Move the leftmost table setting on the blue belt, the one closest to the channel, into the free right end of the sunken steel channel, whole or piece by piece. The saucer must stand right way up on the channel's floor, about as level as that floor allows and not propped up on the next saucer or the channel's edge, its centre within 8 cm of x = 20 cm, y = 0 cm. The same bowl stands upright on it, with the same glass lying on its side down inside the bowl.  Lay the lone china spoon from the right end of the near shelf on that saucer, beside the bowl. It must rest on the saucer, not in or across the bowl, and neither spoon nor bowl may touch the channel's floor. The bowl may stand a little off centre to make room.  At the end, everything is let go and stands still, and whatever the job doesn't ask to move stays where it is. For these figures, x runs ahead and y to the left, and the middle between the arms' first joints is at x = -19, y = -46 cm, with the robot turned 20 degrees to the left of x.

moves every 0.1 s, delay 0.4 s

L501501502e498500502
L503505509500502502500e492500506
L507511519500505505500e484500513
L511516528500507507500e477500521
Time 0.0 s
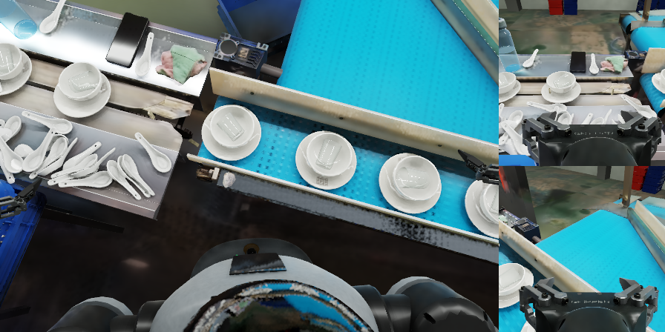C575 R618668311468556576592499540102e621637167 L386673294527559576595498468102e399640155

L515520536501508509500e472499527
L520522542501510512500e467498534
L528524546502513514500e464495542
L536522550504516515500e463492549
L542523551505517517500e464488556
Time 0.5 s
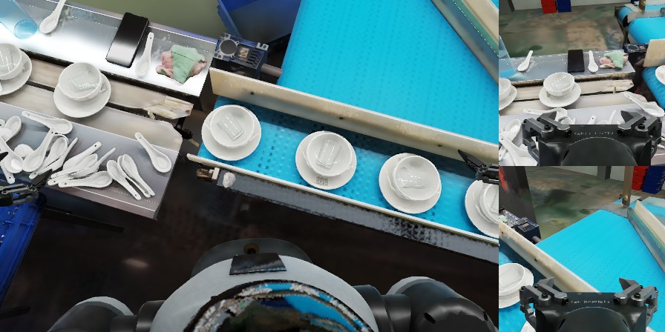C575 R618668311468556576592499540102e621637167 L388678303527561575592506461102e392639162

L546521551506518518500e466484562
L554519546507520519500e471479566
L558517541510522520500e476473569
L563516534511524520500e483468571
L565516524511525520500e490463573
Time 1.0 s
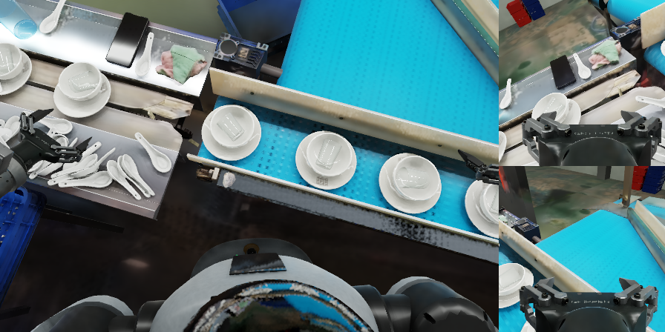C575 R618668311468556576592499540102e621637167 L404690330528564572573534441102e374635186

L563514515512526519500e498459571
L563515505511528517500e507456569
L554517495510528517500e514452565
L546516488510527515500e521452559
L537517480508526514500e527452553
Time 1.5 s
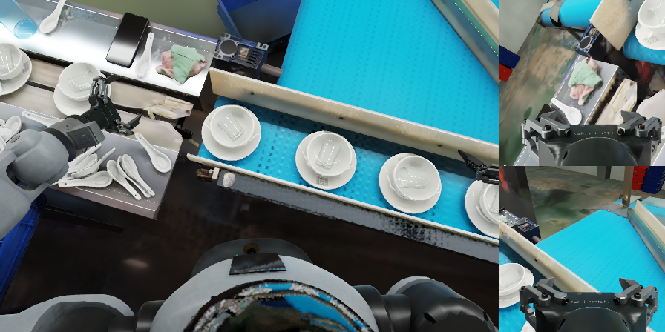C575 R618668311468556576592499540102e621637167 L434696349535560572526568431102e365619222

L526517474506525513500e532453546
L517515472505523512500e535456539
L508514472503521511500e537460533
L502511472501519510500e537464527
L495509475501516509500e535468521
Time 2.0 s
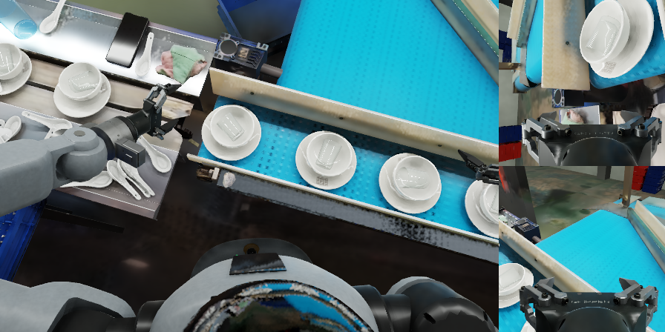C575 R618668311468556576592499540102e621637167 L461703345552559561473580446102e374595254

L492506479500513508500e531474516
L491505483499510506500e525480511
L493502488500507504500e519486507
L494502493500504503500e511492504
L497500497e504496501
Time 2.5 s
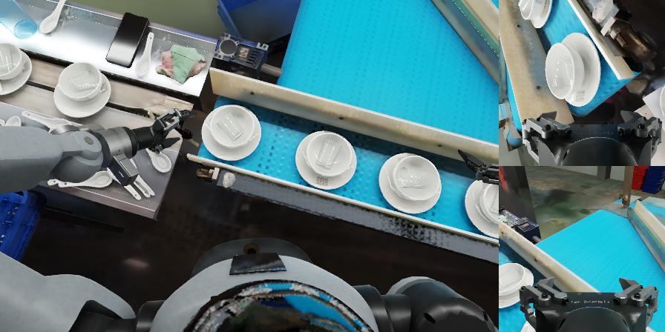C575 R618668311468556576592499540102e621637167 L464708332560567544443574465102e392576269

hold
hold
hold
hold
L502501500500502498460
